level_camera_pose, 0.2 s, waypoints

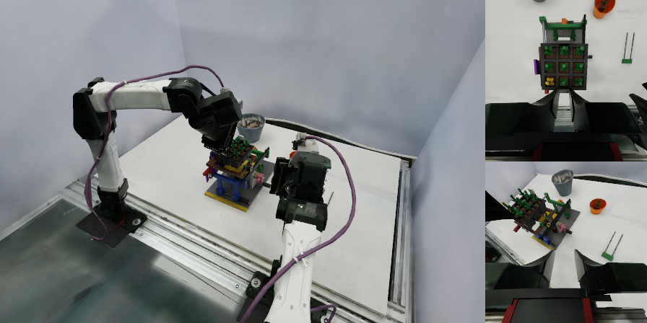R 106 493 519, -13 30 94, 98 19 8, 44. L -60 464 624, 32 74 60, 88 1 -48, 22. Camera 692, -1 63 77, 100 1 0
R527623380487530594598519508044 L485616406532574560588501452022

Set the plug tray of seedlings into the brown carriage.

L484615407532569564589500455000
